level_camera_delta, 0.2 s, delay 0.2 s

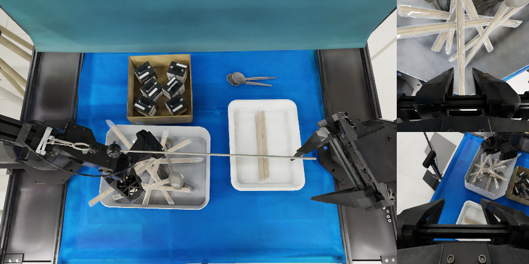R 192 459 44, -68 69 -27, -38 -1 93, 70. L -213 729 58, -11 99 -13, 66 -2 -75, 33. Camera 832, -1 96 26, 100 1 0

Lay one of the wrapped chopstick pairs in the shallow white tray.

R500500500500500500500 L491521498500501504467
